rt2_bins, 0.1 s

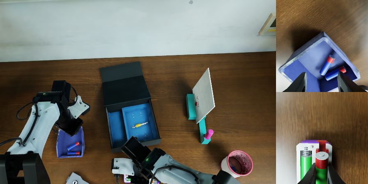R 198 23 39, 0 34 -94, 100 -4 -1, 13. L 359 249 98, -2 0 -100, -55 -83 1, 34. Camera 60 -7 941, 47 0 -88, -3 -100 -1

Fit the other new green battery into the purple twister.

0 128 129 128 128 128 128 255 128 128 128 128 128 128 171
